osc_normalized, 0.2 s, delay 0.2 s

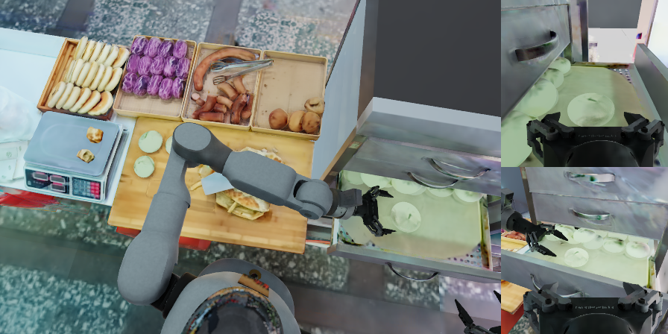R 296 -510 404, 72 52 -47, 59 -81 0, 102. L 443 -302 320, 33 -84 -42, -93 -36 0, 101. Camera 95 13 1254, 31 14 -94, 42 -91 0

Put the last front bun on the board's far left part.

[0.000, 0.000, 0.000, 0.000, 0.000, 0.000, -1.00, 0.018, -0.032, -0.034, 0.000, 0.000, 0.000, -1.00]
